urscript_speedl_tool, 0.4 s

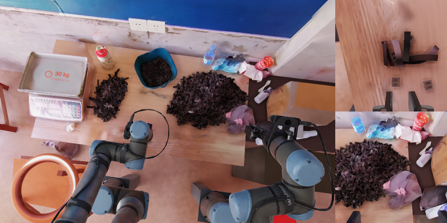R 350 829 118, 7 87 48, 99 0 -13, 87. L -107 1193 111, 0 100 0, 28 0 96, 22. Camera 1254, 0 98 21, 100 0 0

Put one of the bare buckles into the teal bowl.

speedl(in_tool([0.000, 0.000, 0.000, 0.00, 0.00, 0.00]), a=5) # right
rq_move(0) # right
speedl(in_tool([0.003, -0.001, 0.013, 0.00, 0.00, 0.00]), a=5) # left
rq_move(191) # left
